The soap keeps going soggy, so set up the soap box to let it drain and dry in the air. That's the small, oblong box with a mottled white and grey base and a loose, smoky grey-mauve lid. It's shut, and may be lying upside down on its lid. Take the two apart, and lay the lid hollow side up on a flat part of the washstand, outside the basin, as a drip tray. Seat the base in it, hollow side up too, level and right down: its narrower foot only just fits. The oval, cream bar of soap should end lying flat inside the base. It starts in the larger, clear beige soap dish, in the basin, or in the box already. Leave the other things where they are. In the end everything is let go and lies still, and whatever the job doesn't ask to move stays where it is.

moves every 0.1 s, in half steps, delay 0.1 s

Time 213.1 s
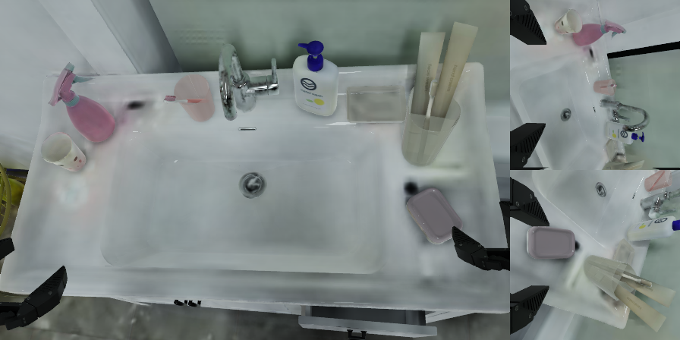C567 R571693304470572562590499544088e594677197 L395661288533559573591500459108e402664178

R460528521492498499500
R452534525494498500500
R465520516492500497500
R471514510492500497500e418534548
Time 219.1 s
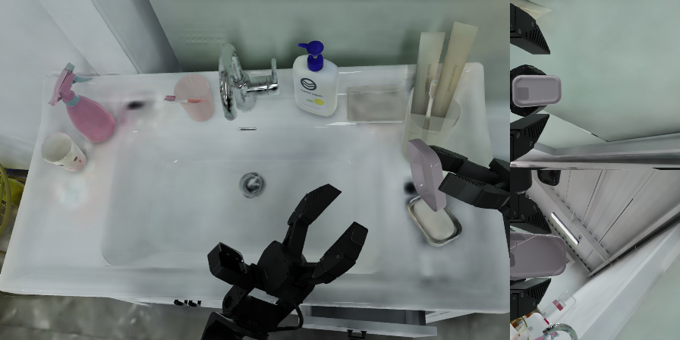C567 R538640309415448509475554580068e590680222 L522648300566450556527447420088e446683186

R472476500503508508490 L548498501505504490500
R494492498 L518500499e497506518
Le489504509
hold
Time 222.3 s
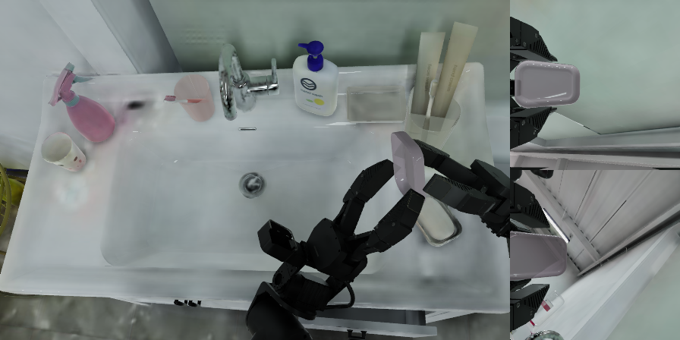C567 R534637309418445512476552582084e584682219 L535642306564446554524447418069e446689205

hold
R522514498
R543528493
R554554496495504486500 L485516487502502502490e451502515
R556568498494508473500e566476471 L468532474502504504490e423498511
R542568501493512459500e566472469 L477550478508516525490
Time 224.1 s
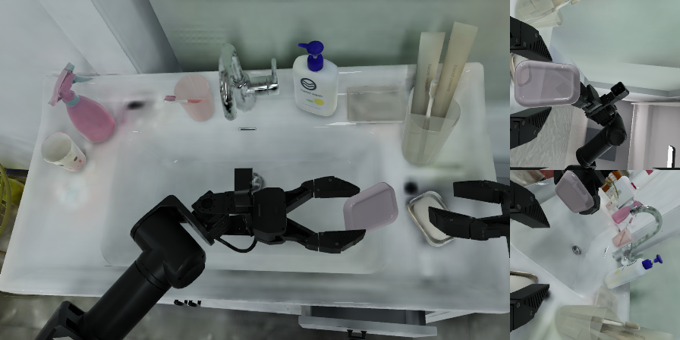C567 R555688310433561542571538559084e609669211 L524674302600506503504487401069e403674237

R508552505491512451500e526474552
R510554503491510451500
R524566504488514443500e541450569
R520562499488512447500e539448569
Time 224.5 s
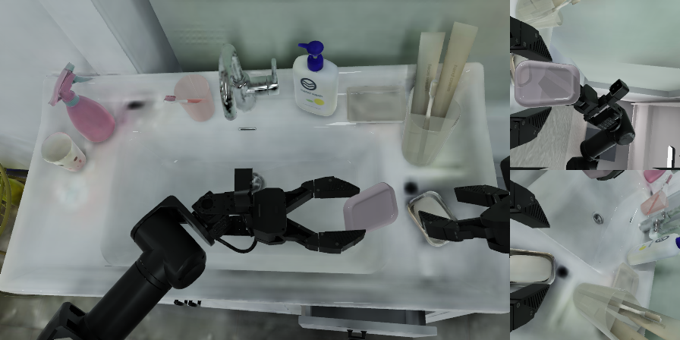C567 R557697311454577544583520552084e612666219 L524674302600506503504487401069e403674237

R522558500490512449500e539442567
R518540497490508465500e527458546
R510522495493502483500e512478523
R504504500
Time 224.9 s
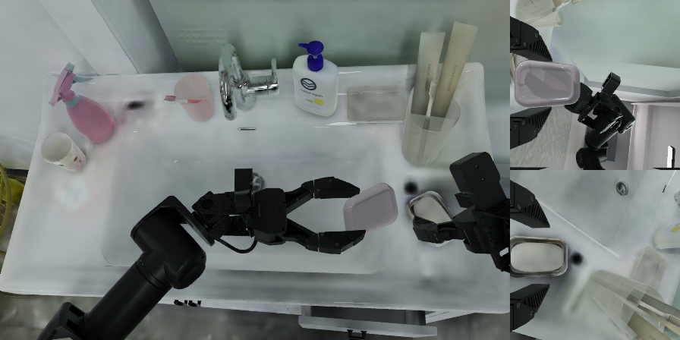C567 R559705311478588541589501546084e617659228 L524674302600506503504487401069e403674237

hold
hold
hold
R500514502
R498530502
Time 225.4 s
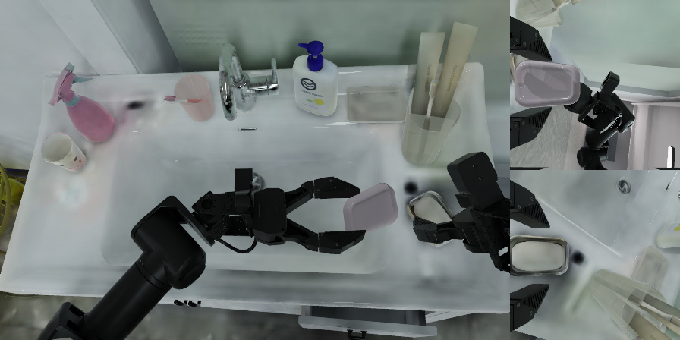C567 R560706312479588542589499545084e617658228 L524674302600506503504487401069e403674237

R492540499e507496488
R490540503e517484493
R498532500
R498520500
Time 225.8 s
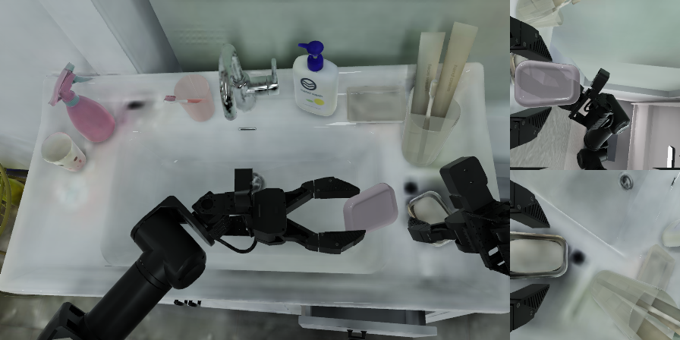C567 R558713312479588542589500546084e618658227 L524674302600506503504487401069e403674237

R500510502500500500473e512486501
R498506498500500502473e512486501
R502502498500498500479
R502500498500498500489
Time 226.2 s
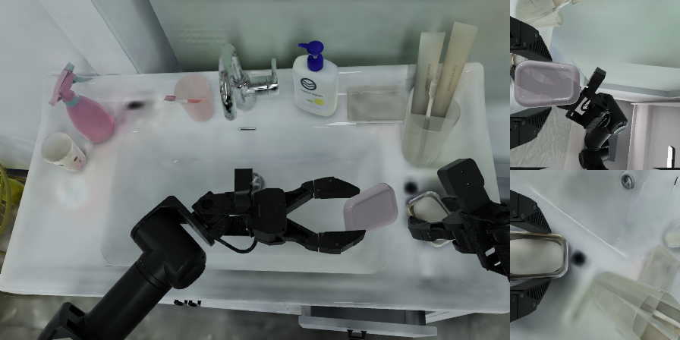C567 R558714313478588542589500546069e619656227 L524674302600506503504487401069e403674237

R502500498498500500489
R502500498500500498489
R500478502
R498456500
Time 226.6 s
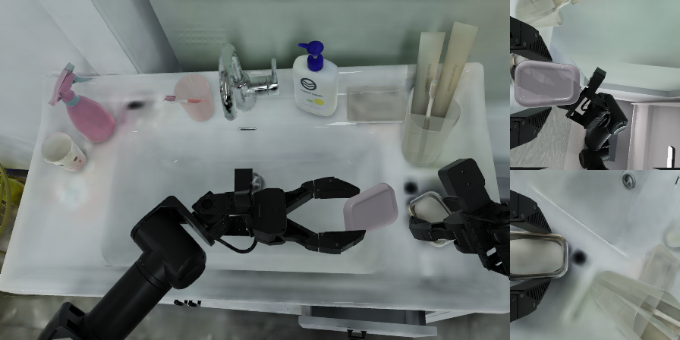C567 R558714312478589541589500546069e620656228 L524674302600506503504487401069e403674237

R502440506
R503440508e528448524
R504464506e525458516
R508488505
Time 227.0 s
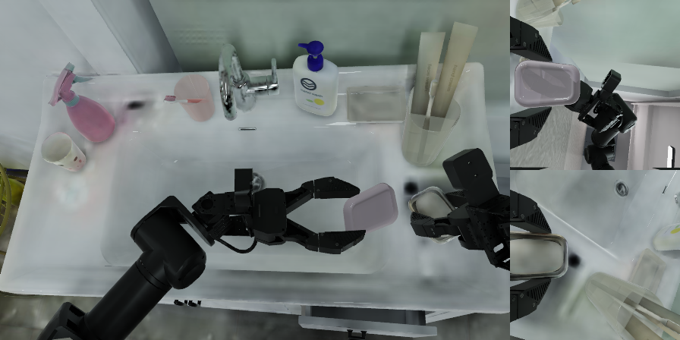C567 R558703312478588542589500546069e622651231 L524674302600506503504487401069e403674237

hold
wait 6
R514498507500486500490 L516514499503506512490
R525498514498472500490 L530528498506514523490
R548492528500462500490e538430497 L546538499514522531490
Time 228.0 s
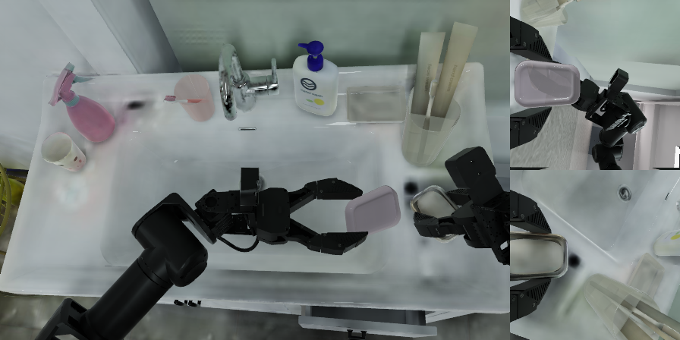C567 R559704312474589539584501554069e624647231 L526677301599512500501488401069e405673241

R554492530502452500490e553396488 L554552502515524537490
R560494528502442498490e547396485 L560552500515526539490
R547498515500454496490e531426490 L536528501510516523490
R557498514500448494490e521442491 L536528501510516525490
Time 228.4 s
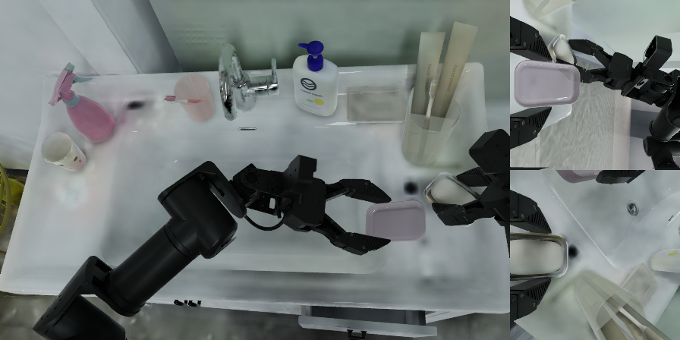C567 R566702318463588531567501574069e630636231 L536686301592536486486496401069e413670256

R553500516500456496490 L546554501513522537490
R543504515498466498490 L560552498515526539490e587466578
R521502510500482500490 L556558500515526541490
R510500507 L558556500515526543490
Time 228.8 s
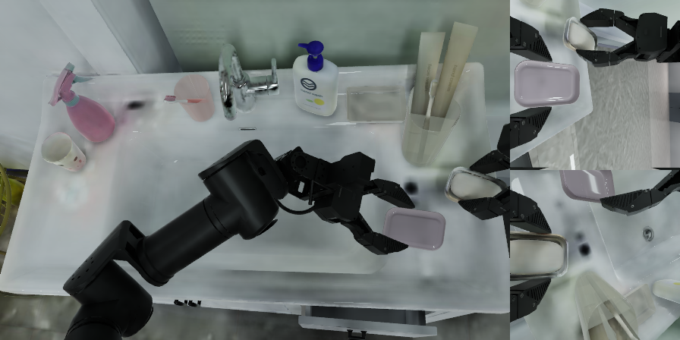C567 R575702321457588519542500591069e632629230 L548698300574563476469500405069e428664270

L544562503514520533490
L528564504510514523490
L508560505503506514490
L502542504
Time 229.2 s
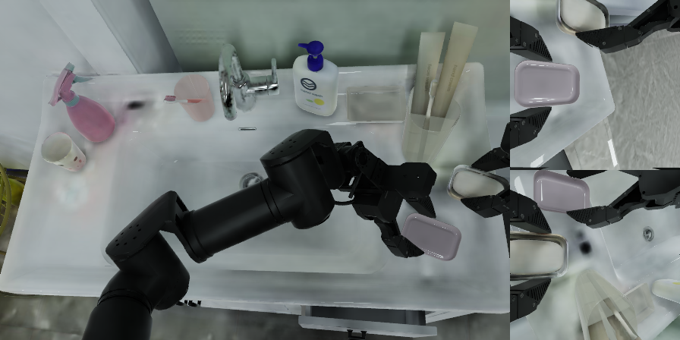C567 R575702321457588520542500591069e632629230 L555709299559576473458500409069e442659277

L496524506
L498510502
hold
hold
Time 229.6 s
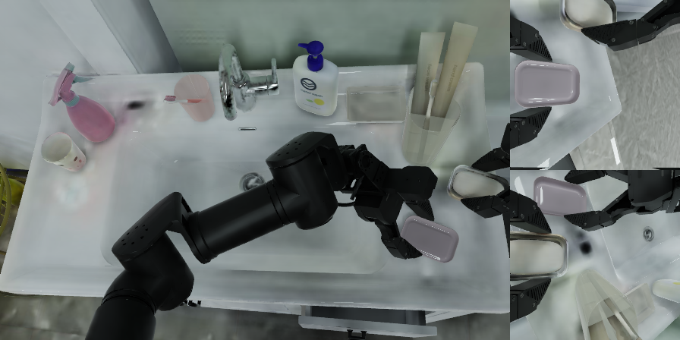C567 R575702321457588520542500591069e632629230 L554712300558577473458500409069e443659277

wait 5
L500502500
L500504500
L500506500
L500508500
L500508498
L500506498
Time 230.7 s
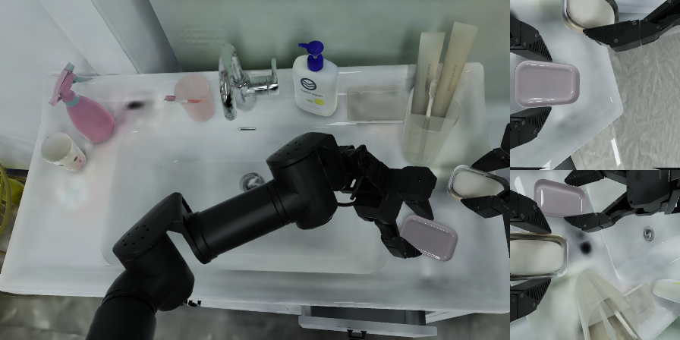C567 R575702321457588520542500591069e632629230 L554713300558577473458500409069e444659277

L500506498
L500506498e496492506
L500508498e494492506
L496508504
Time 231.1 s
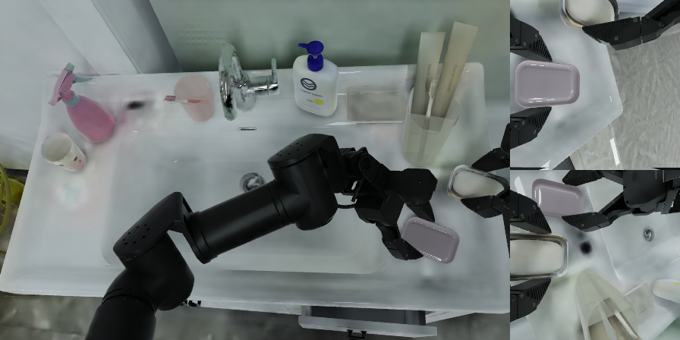C567 R575702321457588520542500591069e632629230 L555714299559576473458500409069e444659277

L494510504
L500500500500500500490
hold
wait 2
L500502500500500500514
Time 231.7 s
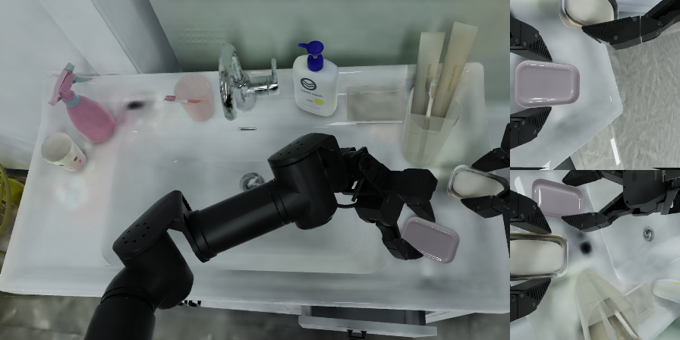C567 R575702321457588520542500591069e632629230 L555714300559576473458500409069e444658278

L500502500500500500508
L500500500500500500506
hold
hold
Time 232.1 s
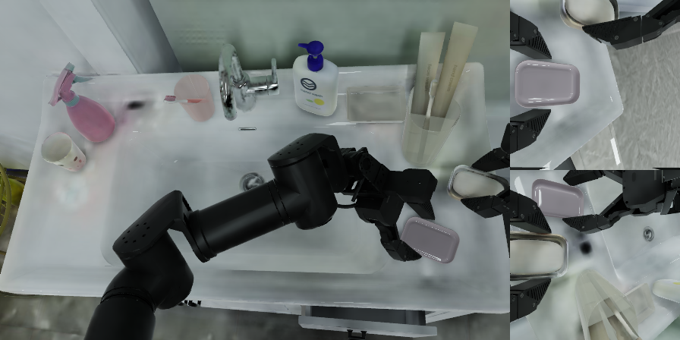C567 R575702321457588520542500591069e632629230 L555714300559576473458500409076e443658278

hold
L492482503
L483464507
R489498481 L463446513
R479496464 L449438514
R468496442 L425454513
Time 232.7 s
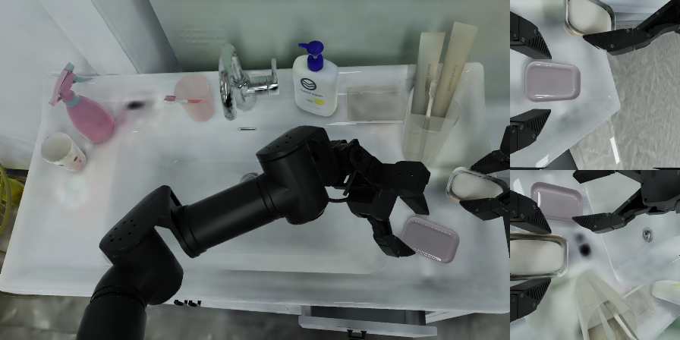C567 R573701318457588520542500591069e633626228 L548706301558576472458500409076e436656279

R463494427 L411470506
R462494421 L417484504
R461494423498500498490 L436488499
R467496433 L466494498
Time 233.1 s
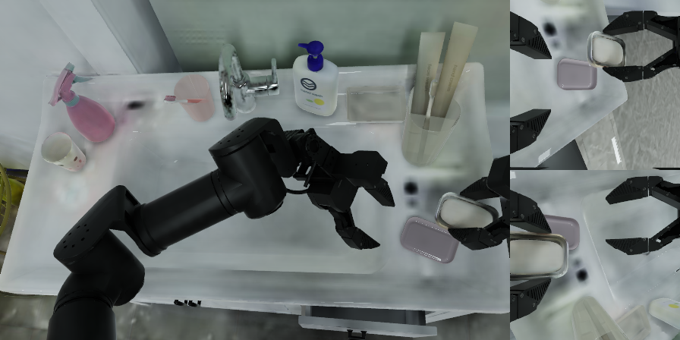C567 R565700304457588520543500590069e636617223 L532701303559576473458500409076e424653278

R474498446 L490498497
R488500471 L502498494
R497502488 L500500496
hold
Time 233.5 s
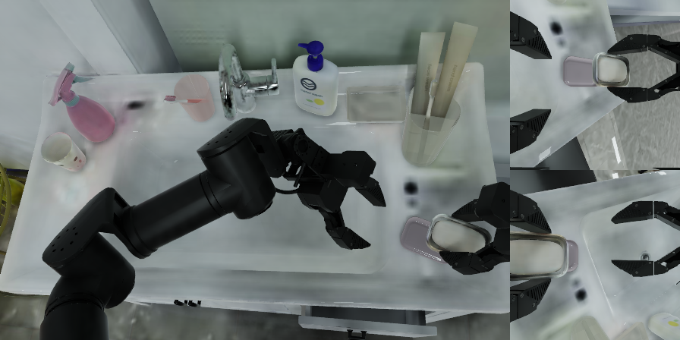C567 R562699297458588519542500591069e636612221 L531701303559576473458500409076e421653277

hold
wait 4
R485506507504500494490
R471514514509498487490
R450518522513494485490
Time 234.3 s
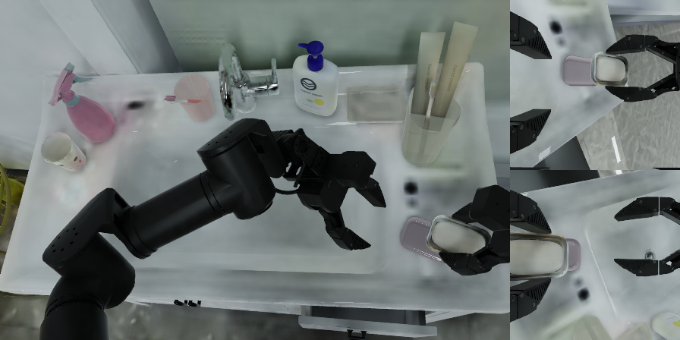C567 R561702297463590521542496590069e635619224 L531701303559576473458500409076e421653277

R446522528515494483490
R459522515509496491490
R478518504
R500518504
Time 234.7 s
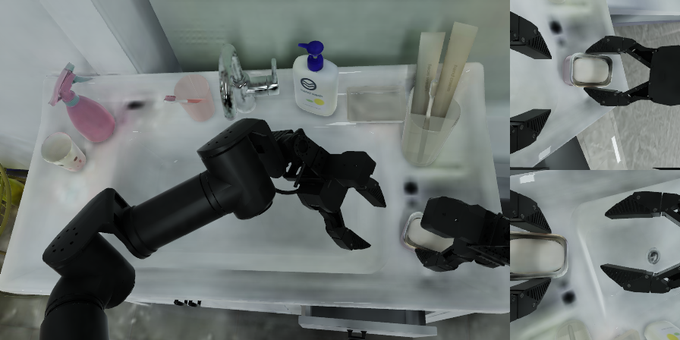C567 R554706301469591526539487591069e631634230 L531701303559576473458500409076e421653277

R502518502
R500514500
R500512502
R500506502
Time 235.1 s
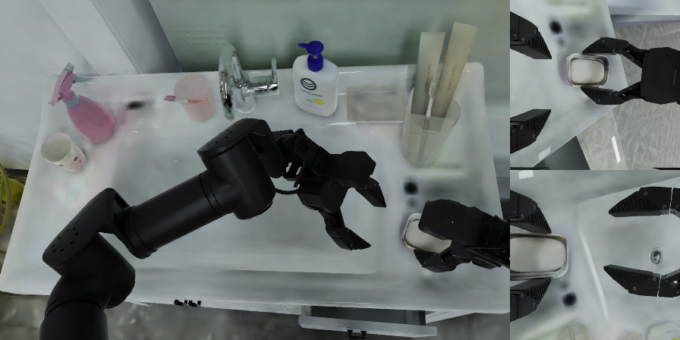C567 R554709301470591527539487591069e630635230 L531701303559576473458500409076e421653277

hold
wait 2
R498500502
R496500500
R496500500
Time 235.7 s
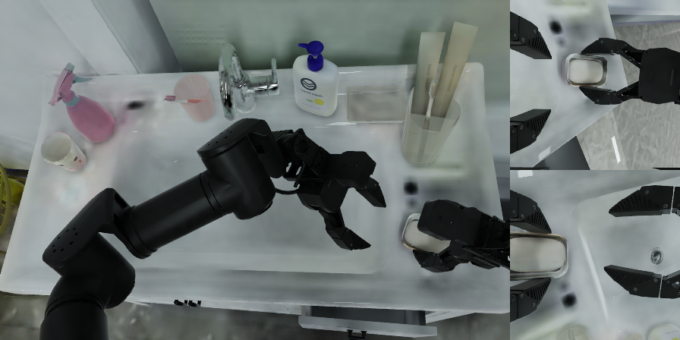C567 R553710301470591527539487591069e630635230 L531701303559576473458500409076e421653277

R494498498
R494498498
R494498500
R494498500
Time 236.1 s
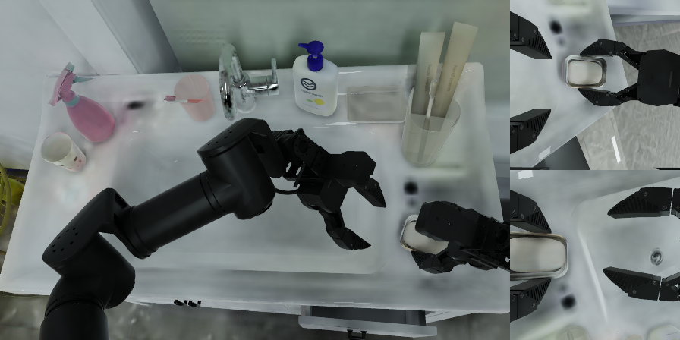C567 R553710300470592527540487591069e630636231 L531701303559576473458500409076e421653277

R494498500
R494496502
R496498502498500506490
R498500502495500512490
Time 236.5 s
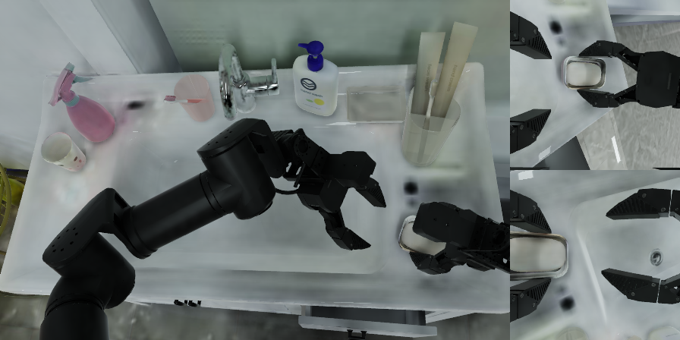C567 R551710300469591526539488591069e629637231 L531701303559576473458500409076e421653277

R506506500491502511490
R506508500491502509490
R504506502493502510490
R504506500491502511490
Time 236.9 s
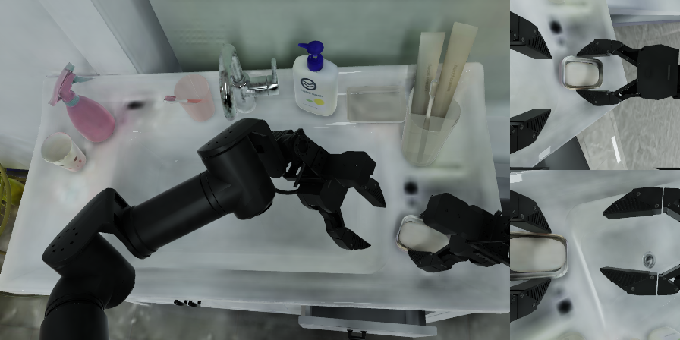C567 R551711300460589521541496591069e631634229 L531701303559576473458500409076e421653277

R504504498493500508490
R506504500
R504504500
R502506500
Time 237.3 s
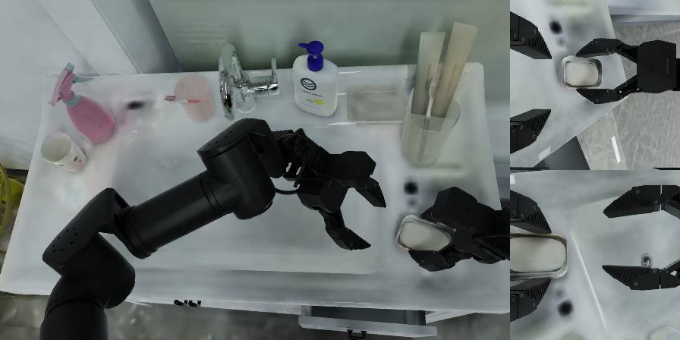C567 R551711300457588519541500591069e631633228 L531701303559576473458500409076e421653277

R502506498
R500506498
R500506500
R502506500
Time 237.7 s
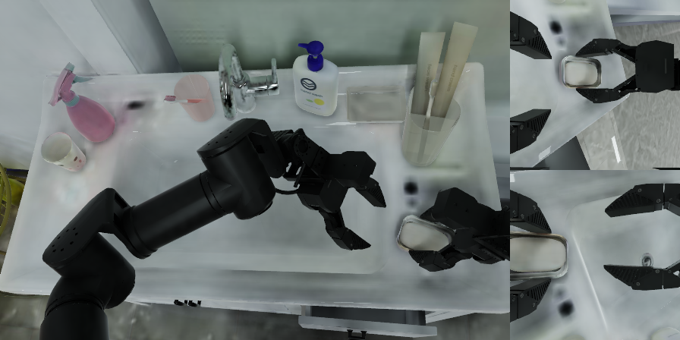C567 R551712301457588519541500591069e631633228 L531701303559576473458500409076e421653277

R500500500
hold
hold
hold
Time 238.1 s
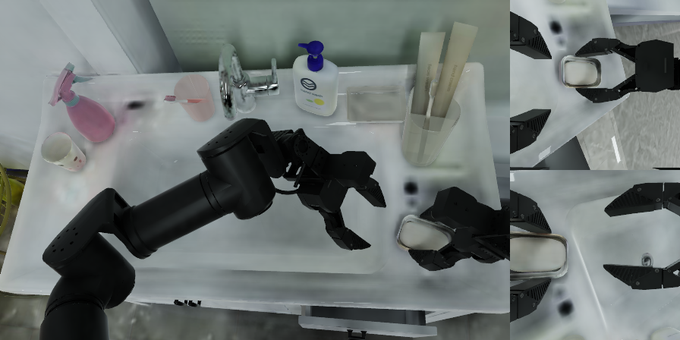C567 R551712301457588519541500591069e631633228 L531701303559576473458500409076e421653277

hold
R500500500500500500514
R500500500500500500509
R500500500500500500506
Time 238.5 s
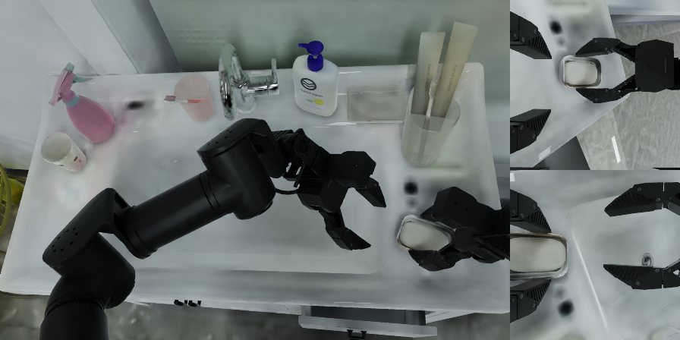C567 R551712301457588519541500591073e631633228 L531701303559576473458500409076e421653277

hold
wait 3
R504482498
R510464497
R518440499
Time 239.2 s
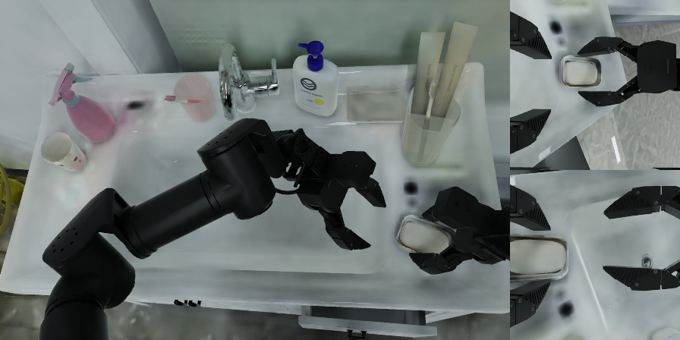C567 R552710300457588518541501591077e632632227 L531701303559576473458500409076e421653277

R520426497
R514428501
R508436505
R502462504
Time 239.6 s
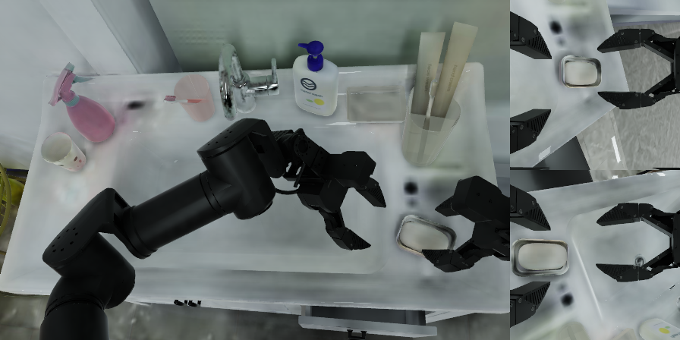C567 R554696298457588518541501591077e634624226 L531701303559576473458500409076e421653277

R502486506
hold
hold
hold
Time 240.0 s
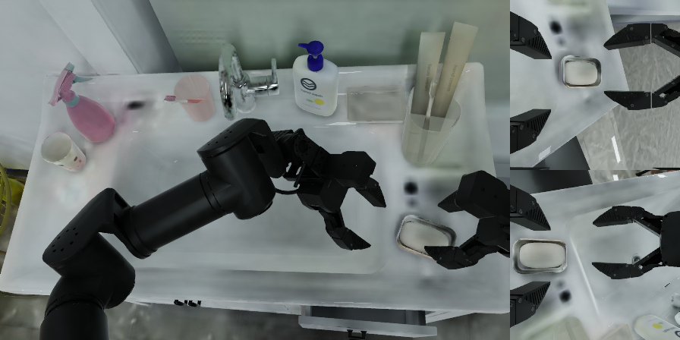C567 R554694299457588519541500591077e634623226 L531701303559576473458500409076e421653277

hold
hold
hold
hold
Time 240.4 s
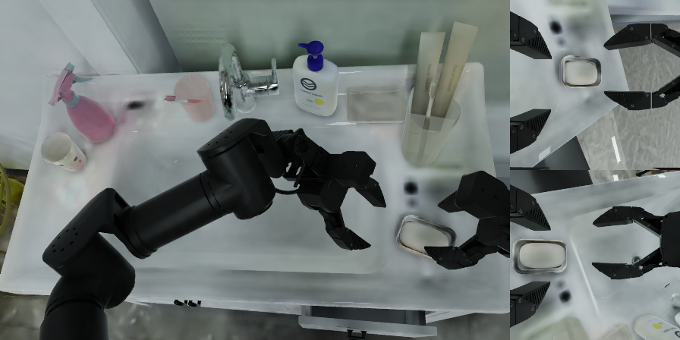C567 R554694299457588519541500591077e634623226 L531701303559576473458500409076e421653277

hold
hold
hold
hold
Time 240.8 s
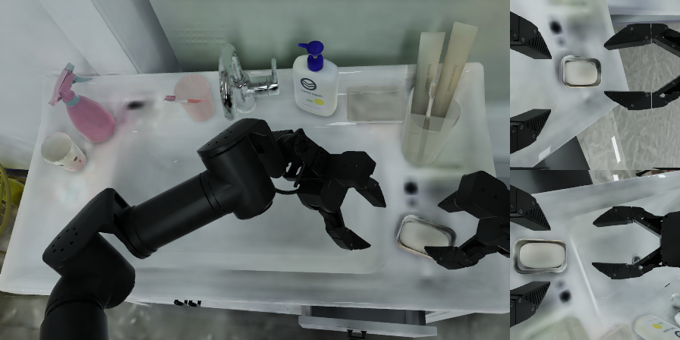C567 R554694299457588519541500591077e634623226 L531701303559576473458500409076e421653277

hold
